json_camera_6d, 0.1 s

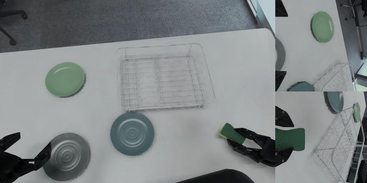R 377 173 741, -65 -26 72, 64 -70 32, 46. L -326 150 620, 22 -39 89, 96 26 -12, 108. Camera 819, 0 -41 -91
{"right": {"position": [0.377, 0.173, 0.741], "rotation": [-0.420, -0.663, -0.620, 0.638, -0.701, 0.318], "gripper": 0.046}, "left": {"position": [-0.326, 0.150, 0.620], "rotation": [0.189, -0.880, -0.435, 0.957, 0.265, -0.119], "gripper": 0.108}}

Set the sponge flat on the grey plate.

{"right": {"position": [0.340, 0.176, 0.738], "rotation": [-0.432, -0.650, -0.626, 0.612, -0.721, 0.326], "gripper": 0.035}, "left": {"position": [-0.357, 0.168, 0.613], "rotation": [0.236, -0.882, -0.408, 0.938, 0.317, -0.142], "gripper": 0.108}}
